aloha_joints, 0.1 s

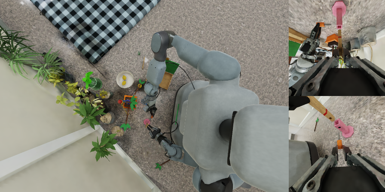R joints -9 58 -93 85 84 -8 -14, 212 48 82, -18 70 -69, 71 -39 -58, 15. L joints 113 -86 -33 -117 -165 -11 -29, 247 122 178, 65 -40 -64, 52 85 0, 10. Camera 286 -44 1251, 2 -6 -100, -99 -15 -1
[1.977, -1.497, -0.580, -2.050, -2.878, -0.195, -0.498, 0.10, -0.157, 1.006, -1.616, 1.489, 1.467, -0.140, -0.237, 0.15]

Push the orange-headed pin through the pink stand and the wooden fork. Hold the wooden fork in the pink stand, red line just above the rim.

[1.977, -1.497, -0.580, -2.050, -2.878, -0.195, -0.498, 0.00, -0.173, 1.007, -1.602, 1.497, 1.498, -0.147, -0.201, 0.00]
